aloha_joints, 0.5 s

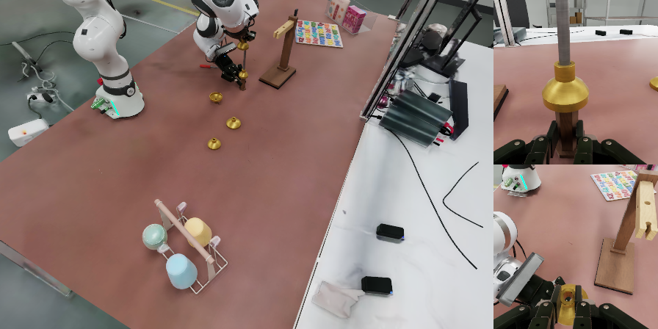R joints 25 -9 6 -139 61 131 -109, 376 -146 270, -10 70 -70, 99 15 1, 19. L joints -61 53 -16 -101 119 115 -149, 370 -119 33, 90 -29 -32, -30 -95 1, 25. Camera 848 -1136 859, -22 56 -80, 89 45 7
[-1.072, 0.919, -0.273, -1.756, 2.079, 2.007, -2.604, 0.28, 0.430, -0.161, 0.110, -2.431, 1.060, 2.295, -1.903, 0.22]

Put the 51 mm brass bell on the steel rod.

[-1.072, 0.919, -0.273, -1.756, 2.079, 2.007, -2.604, 0.00, 0.455, -0.112, 0.140, -2.413, 1.100, 2.368, -1.901, 0.00]
